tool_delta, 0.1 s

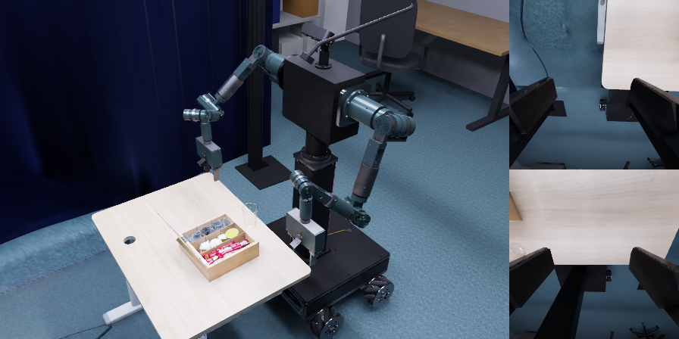R -189 1158 1661, 6 100 -3, -53 6 84, 79. L 173 1154 1161, 4 100 0, -57 2 82, 80. Camera 1300, 0 56 83, 100 0 0

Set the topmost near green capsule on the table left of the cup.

R492568484495503498501 L500500500
